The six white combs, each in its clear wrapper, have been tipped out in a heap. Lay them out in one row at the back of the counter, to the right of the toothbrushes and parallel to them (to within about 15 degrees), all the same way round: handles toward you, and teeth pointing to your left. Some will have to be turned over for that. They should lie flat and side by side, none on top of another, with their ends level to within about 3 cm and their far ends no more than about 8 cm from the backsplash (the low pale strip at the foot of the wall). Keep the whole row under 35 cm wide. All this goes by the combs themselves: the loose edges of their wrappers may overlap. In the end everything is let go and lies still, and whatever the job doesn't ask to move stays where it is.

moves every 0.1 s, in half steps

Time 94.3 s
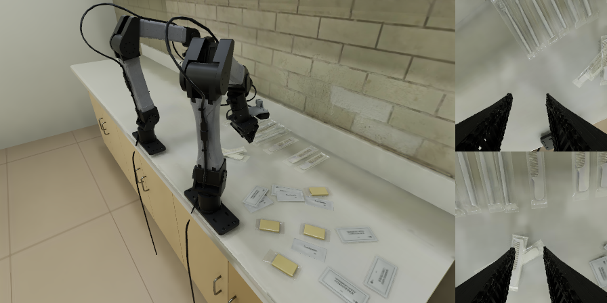C534 R517625453524596516551502414046 L476609513524597502509499400055

R348490481483542522500
R387518479484538518500
R425548473483534515500
R464550468485526509500
R482544468490520507500
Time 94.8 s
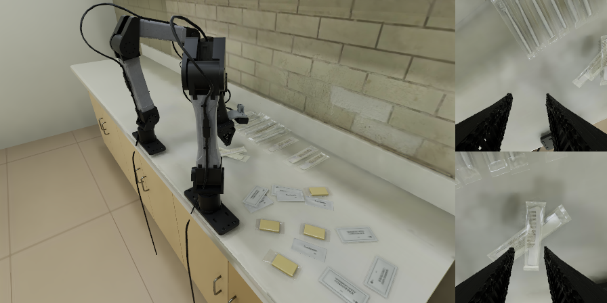C534 R497629454518598509538501408049 L476609513524597502509499400055

R486526476492512507500
R489512481495508506500
R488506483494506505500
R489506479494506505500
R488506476491506505500
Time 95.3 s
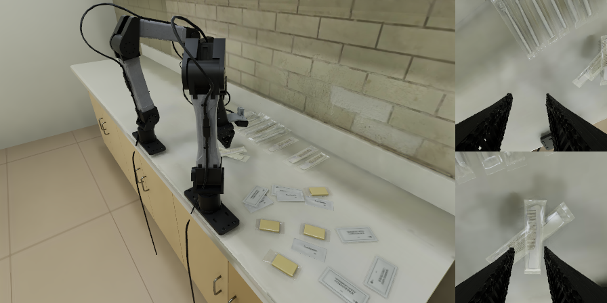C534 R497632454518598509535502406049 L476609513524597502509499400055

R488506476491504505500
R488504476491504505500
R488504476491504505500
R488504476491504505500
R488504476491504505500
R488504476491504505500
R488504476491504505500
R491504475492502504500
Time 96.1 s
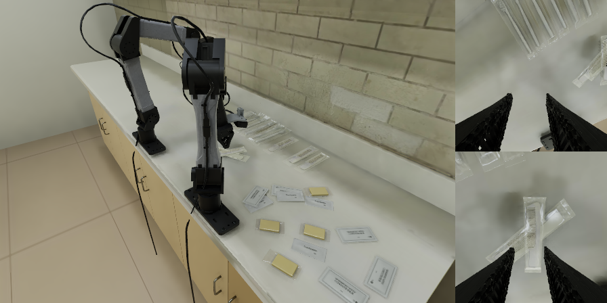C534 R496632453517598508534502406049 L476609513524597502509499400055

R496504479493502502500
R498502483494500501500
R498500486
R498498486
R498498486
R498498486
R498498486
R500498487
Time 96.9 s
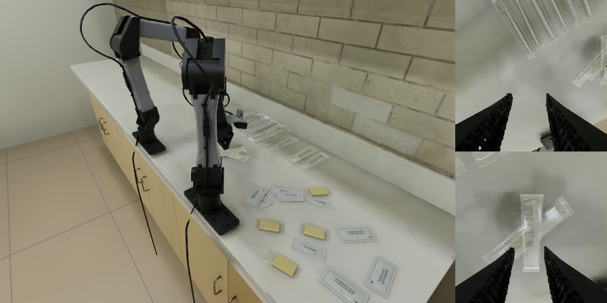C534 R495633452516598506533501406049 L476609513524597502509499400055

R499498489
R500498493
R499498494
R498496496
R496516495499502502500
R494534495
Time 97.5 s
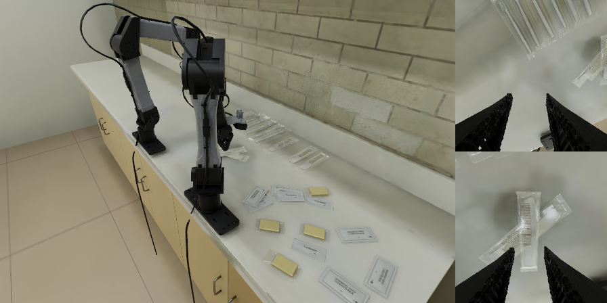C534 R495634450516599504533498406049 L476609513524597502509499400055

R495542496
R497542508
R498536516506502502500
R497534520507502500500
R498524519507502500473
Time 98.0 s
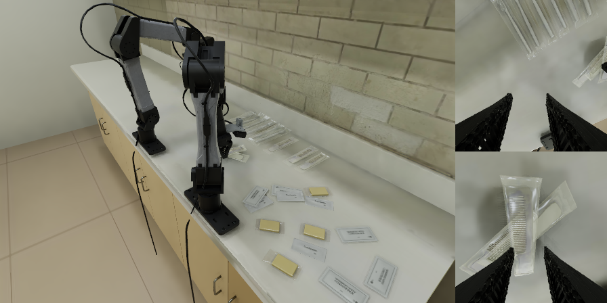C534 R494640449515599502533497406043 L476609513524597502509499400055

R498520516504500501473
R501518508503500500485
R502518504500500500495
R502518504500500500495
R503518502500500500495
R503492502500500500505
R505464504
R524424501
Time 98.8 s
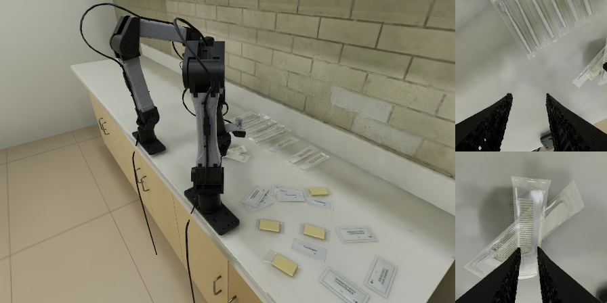C534 R494640449515599502533497406028 L476609513524597502509499400055

R543384500502496497500
R588394494507490498500 L511506476500506503500
R625424475505484496500 L523512450501512506500
R647466457498478499500 L544520410501522508500
R649484458496470499500 L558522388504528511500
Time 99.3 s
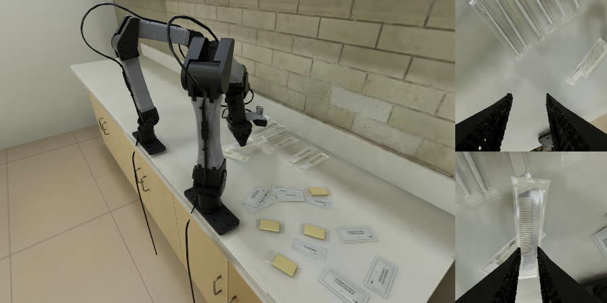C534 R512627447516599504530499405028 L479611505521598500501499400055

R642486466500464500500 L567526377506528512500
R644486474504460498500 L570530377505526514500
R651486485507460498500 L572538381505524516500
R659486494508460496500 L582534384506524515500
R663486495509460495500 L592524381507524510500
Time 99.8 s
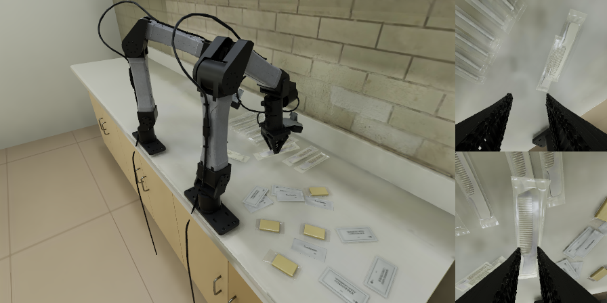C534 R543627435511599502541497409028 L491618473507600497470499404055

R665484493510462493500 L596520379507524508500
R664486490509462492500 L590532380505526509500
R665486486509464492500 L580542380506526512500
R655508486508464493500 L557560413506518512500
R643532482505466496500 L537574445505512509500
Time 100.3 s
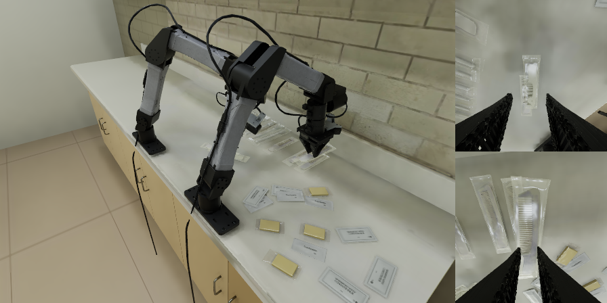C534 R575629430513599506552499415028 L506626447500600499451499413055

R594556489504472498500 L521564483504502505500
R557570498504478498500 L525550497
R530552508505484494500 L523536503
R525540514507488490500 L516530505
R523524513507492490500 L514528505
